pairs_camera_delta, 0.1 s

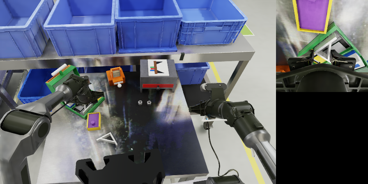R 259 58 713, -4 1 100, -100 4 -4, 20. L -237 50 878, -8 36 93, -97 18 -15, 41. Camera 739, 0 -66 -76

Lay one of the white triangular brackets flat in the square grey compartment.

R: position x=+0 y=+0 z=+0 rotation rx=+0.1 ry=+0.0 rz=+0.0 grip=+1 | L: position x=+3 y=+4 z=+2 rotation rx=-0.3 ry=+0.3 rz=+0.6 grip=-41
